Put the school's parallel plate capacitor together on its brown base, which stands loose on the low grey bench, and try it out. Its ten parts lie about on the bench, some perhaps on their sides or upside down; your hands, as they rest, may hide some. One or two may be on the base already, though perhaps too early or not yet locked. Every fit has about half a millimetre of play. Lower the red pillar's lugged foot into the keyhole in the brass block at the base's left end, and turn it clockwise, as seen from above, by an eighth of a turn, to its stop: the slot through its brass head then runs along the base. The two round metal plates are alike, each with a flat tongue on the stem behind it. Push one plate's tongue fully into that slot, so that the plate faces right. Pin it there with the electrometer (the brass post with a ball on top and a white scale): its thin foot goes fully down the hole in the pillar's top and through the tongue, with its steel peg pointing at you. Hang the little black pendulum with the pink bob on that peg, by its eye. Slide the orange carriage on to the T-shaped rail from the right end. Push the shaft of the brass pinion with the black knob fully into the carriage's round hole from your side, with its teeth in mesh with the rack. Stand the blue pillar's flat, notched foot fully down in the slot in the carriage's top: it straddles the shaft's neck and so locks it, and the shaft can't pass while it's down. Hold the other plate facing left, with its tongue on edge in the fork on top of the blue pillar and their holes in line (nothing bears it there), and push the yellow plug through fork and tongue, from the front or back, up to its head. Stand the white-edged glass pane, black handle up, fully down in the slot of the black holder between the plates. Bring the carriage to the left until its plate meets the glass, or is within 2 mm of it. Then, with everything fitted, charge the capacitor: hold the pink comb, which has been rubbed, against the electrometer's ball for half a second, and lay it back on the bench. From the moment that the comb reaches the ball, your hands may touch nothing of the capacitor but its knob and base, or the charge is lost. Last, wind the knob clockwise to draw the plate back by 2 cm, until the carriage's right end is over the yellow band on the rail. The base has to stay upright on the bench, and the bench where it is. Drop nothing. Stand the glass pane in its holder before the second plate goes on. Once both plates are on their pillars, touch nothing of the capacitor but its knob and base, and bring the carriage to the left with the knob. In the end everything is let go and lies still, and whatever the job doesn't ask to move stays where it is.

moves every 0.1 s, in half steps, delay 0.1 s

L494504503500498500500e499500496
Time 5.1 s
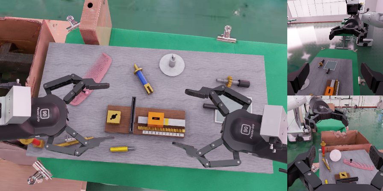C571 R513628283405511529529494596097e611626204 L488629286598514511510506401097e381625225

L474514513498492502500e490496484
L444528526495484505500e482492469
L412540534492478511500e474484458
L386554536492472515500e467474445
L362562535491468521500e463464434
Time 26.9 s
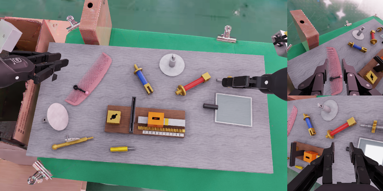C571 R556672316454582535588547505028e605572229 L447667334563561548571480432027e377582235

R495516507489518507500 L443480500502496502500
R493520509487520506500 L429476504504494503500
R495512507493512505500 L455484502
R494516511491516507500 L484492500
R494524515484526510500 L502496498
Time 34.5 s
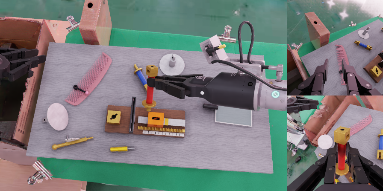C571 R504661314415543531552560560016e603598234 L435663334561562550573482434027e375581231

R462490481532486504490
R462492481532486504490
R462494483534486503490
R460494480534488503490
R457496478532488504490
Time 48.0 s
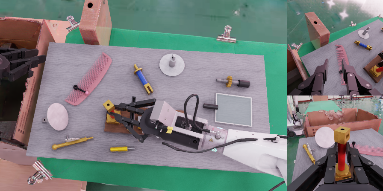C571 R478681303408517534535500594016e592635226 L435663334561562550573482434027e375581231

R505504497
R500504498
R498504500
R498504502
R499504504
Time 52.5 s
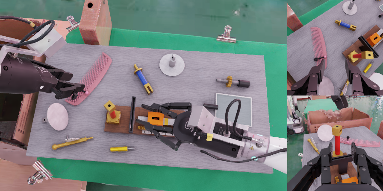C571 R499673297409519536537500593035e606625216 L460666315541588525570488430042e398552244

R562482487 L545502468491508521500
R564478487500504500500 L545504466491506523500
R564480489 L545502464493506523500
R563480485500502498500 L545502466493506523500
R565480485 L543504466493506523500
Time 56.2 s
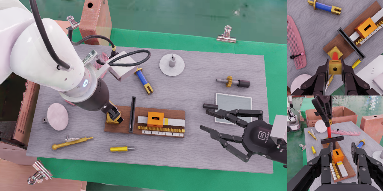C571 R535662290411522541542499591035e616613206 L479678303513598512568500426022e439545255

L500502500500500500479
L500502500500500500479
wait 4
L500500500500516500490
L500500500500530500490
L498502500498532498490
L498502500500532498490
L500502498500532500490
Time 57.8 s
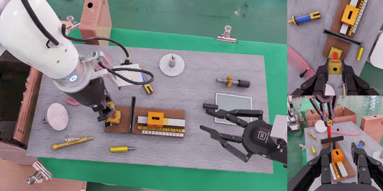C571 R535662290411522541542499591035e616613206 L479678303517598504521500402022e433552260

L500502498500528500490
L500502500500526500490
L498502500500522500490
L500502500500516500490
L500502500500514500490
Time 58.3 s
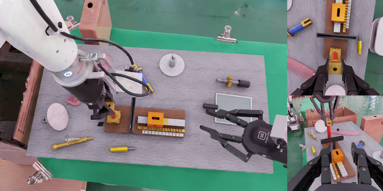C571 R535662290411522541542499591035e616613206 L479678302518598500496500400022e433557262

L500502500500516500490
L500502500500510500490
hold
hold
hold
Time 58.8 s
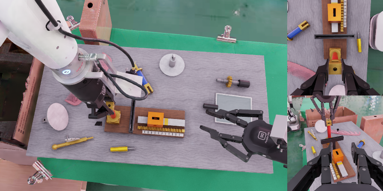C571 R535662290411522541542499591035e616613206 L479678302518598498488500401022e434558263

L500500500500502500521
L500500500500500500521
L500500500500500500517
L500498500500500500505
hold
hold
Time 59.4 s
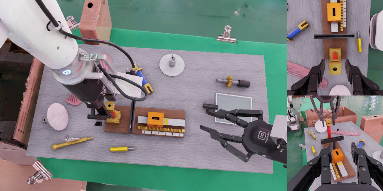C571 R535662290411522541542499591035e616613206 L479678302518598498488500401042e434558263

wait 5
L498478500
L494454501
L481444505
L467448503
L447468505500498498500
L435486505
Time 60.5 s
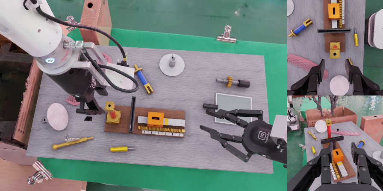C571 R535662290411522541542499591035e616613206 L474668303518598498487500401042e431554261

L423496505498496498500
L449498503
L449506501498496498500
L437512499499498496500
L421516503499494496500
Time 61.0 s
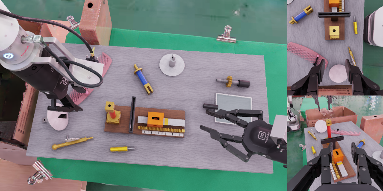C571 R535662290411522541542499591035e616613206 L460666304520598498488500401042e421555259

L449512501
L452518499500494498500
L442524498501496496500
L425528502499494494500
L452520499499494496500
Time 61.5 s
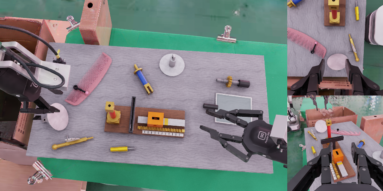C571 R535662290411522541542499591035e616613206 L445670305524597499492501400042e410559256

L456526496499494496500
L446532498501494494500
L432538498501490494500
L454526498501494496500
L458534496501494496500
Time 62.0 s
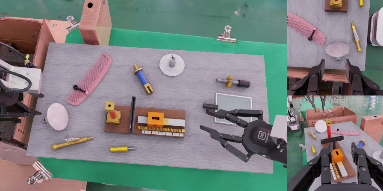C571 R535662290411522541542499591035e616613206 L432677305528596501497502400042e401566254

L454546498501492492500e471534492
L448550495499490492500e471540492
L466534495499492494500
L501530492499496496500
L521528493
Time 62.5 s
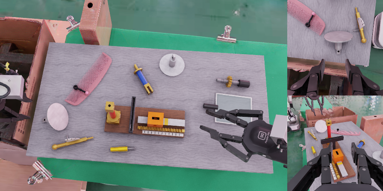C571 R535662290411522541542499591035e616613206 L423685304533594503502503400042e395573252

L523526493498500498500
L515522496496498497500
L513518496
L513514494
L513514496
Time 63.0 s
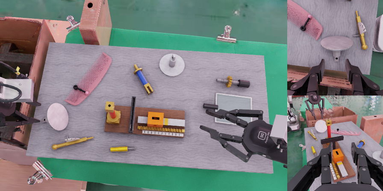C571 R535662290411522541542499591035e616613206 L428690303535594502503501400042e395575253

L508514497498500498500
L505514497
L509514495
L508508497
L504504499
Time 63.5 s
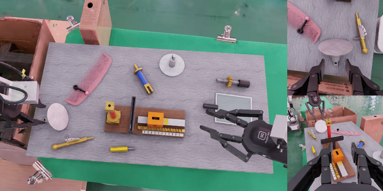C571 R535662290411522541542499591035e616613206 L430693303536593501503500400042e395577253

hold
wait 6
L506520499500498502500
L514538500499496504500
L510544497
L510540499499496504500
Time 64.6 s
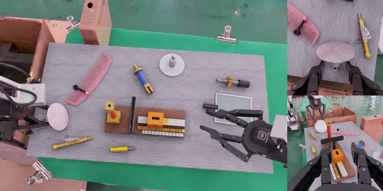C571 R535662290411522541542499591035e616613206 L433698303535594502505500400042e396577254

L508532497
L506522499
L498510500500500500460
L498504500500500500460
L498500500500500500471
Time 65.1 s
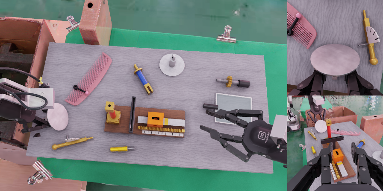C571 R535662290411522541542499591035e616613206 L434704303534594502507500400025e396579255

L498500498500500500481
L498500500500500500482
L496500499500500500482
L498482500
L498464500
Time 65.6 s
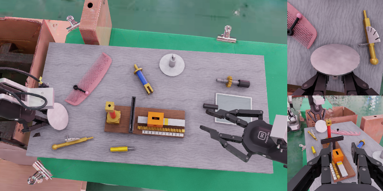C571 R535662290411522541542499591035e616613206 L434703303534594502506500400020e396579254

L499454504
L497454504
L498472502
L498490502
hold
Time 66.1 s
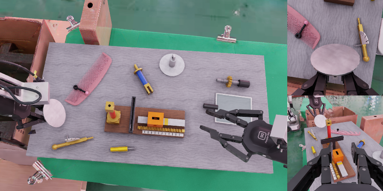C571 R535662290411522541542498591035e616613206 L434695303534594502506500400020e396574253

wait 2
L531500498
L559504496500498498490
L566502501
L558506502
L554508502
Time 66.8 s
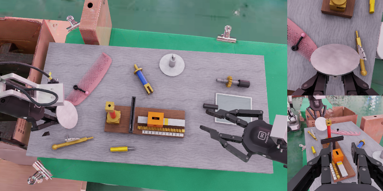C571 R535662290411522541542498591035e616613206 L444696302535594502508499400020e398572254

L548510501502500498490
L538508501
L522504501
L512510504
L506516503
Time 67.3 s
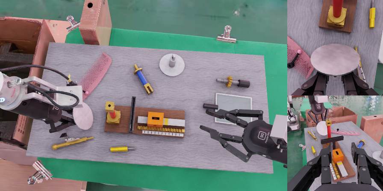C571 R535662290411522541542498591035e616613206 L454698301536593503508500400020e401572256

L504520499
L506518499
L506516499
L506514499
L504512501
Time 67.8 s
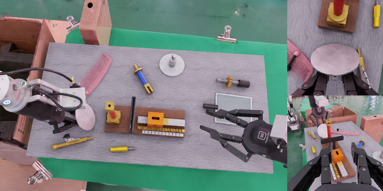C571 R535662290411522541542498591035e616613206 L455702302536593503509500400020e401574257

L504512501
L502508502500500500521
L502504500500500500521
L502502500500500498518
L502502500500502498505
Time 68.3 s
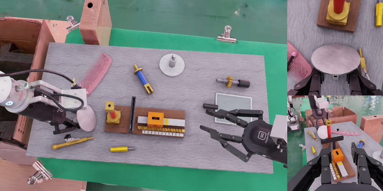C571 R535662290411522541542498591035e615614206 L455703302536593503508500400037e402575257

hold
hold
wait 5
R484500496492504515500 L480490497
R467498491484508528500 L458480496
R458500486481508534540 L449476501501498492500
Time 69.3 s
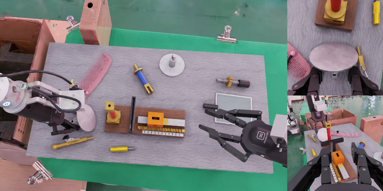C571 R533662290411517542544505590035e615616205 L453703301536593502507500400040e400576256

R461496492481510534540 L451478501502498484500
R461496490481510534540 L474496496502496474500
R461496490481510534523 L497508495501496466500
R461496492481510534512 L503514492499496462500
R461496492481510534500 L503514490497496461500
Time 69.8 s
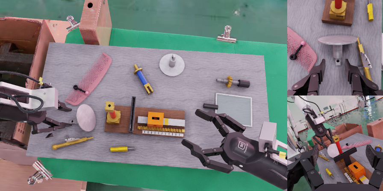C571 R524662287413498549546533583088e611627201 L447699303555583505506503400040e391586251

R461496490481510534500 L504514486495496477500
R463498491481510534500 L512510486495498491500
R463498493481510534500 L507500495
R461496492481510534500
R461496492481510534500 L497498504
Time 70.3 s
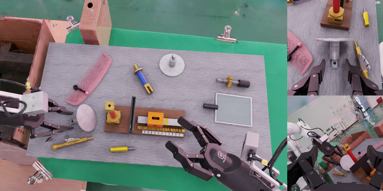C571 R514661285421482558539559571090e604639195 L448701301566575505508500400040e392600252

R463496493481510534500 L497500504
R463498493481510534500
R463498493481510536500
R463498491481510536500
R463494491481510534500
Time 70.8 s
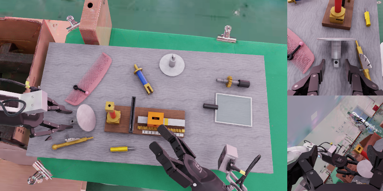C571 R504661283433471569523580556090e593651188 L447701301566575506509500400040e392599251

R465494493481510534500
R465498493481510534500
R478498495489506521500
R480498495490506517500
R482498497487506520500
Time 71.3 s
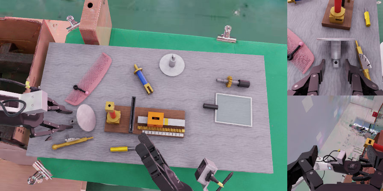C571 R496661281447466578505590543090e580659180 L447701301566575506508500400040e392599251

R475498492487504520500
R488498498494504511500
R490500499495504509500
R490500499494504511500
R486498496494504513500
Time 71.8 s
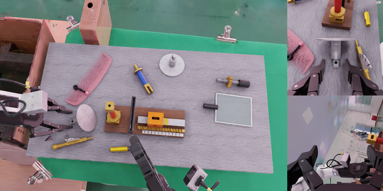C571 R492661280454466582495593536090e572662176 L447701301566575506508500400040e392599251

R486498496492504513500
R487500494492504513500
R490500497495502509500
hold
hold
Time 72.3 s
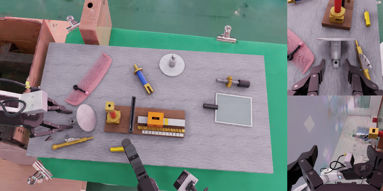C571 R489661279460466585487594531090e566663173 L447701301566575506508500400040e392599251

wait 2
L520502501
L538504501
L541500508
L535500509
L525500508
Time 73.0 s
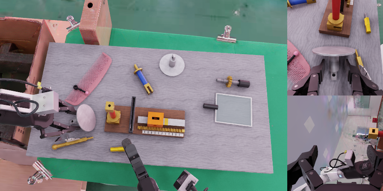C571 R489661279460467585487594531090e566663173 L455702301566575505508499400040e391597251

L515500508
L507500507502502500460
L503498505502502500460
L504498501500500500473
L502498502500500500482
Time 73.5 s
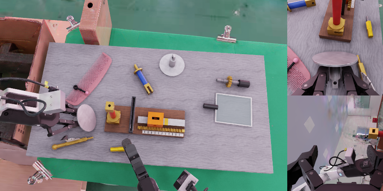C571 R489661279460466585487594531090e566663173 L458702301566575505508500400020e391596251

L497498504500500500482
L499498504500500500482
L504482501
L504464501
L497454506
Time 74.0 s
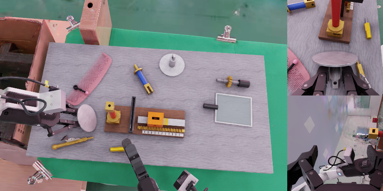C571 R489661279460466585487594531090e566663173 L458700301566575504507499400020e391595251

L493454505
L495472503
L495490503
L496500501
hold
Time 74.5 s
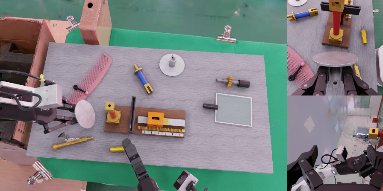C571 R489661279460466585487594531090e566663173 L458693302566575505507500400020e390590250

hold
hold
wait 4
L484460502502500502490
L469418504501500504490
L464394511505498505490
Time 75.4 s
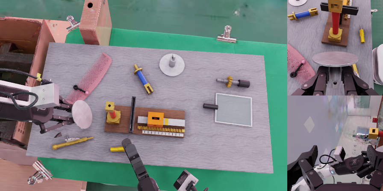C571 R489661279460466585487594531090e566663173 L456688301565576505507500400020e389587249

L464394509505500505490
L473392508505502509490
L483394508502502512490
L516396504501508520490
L538402503500512526490
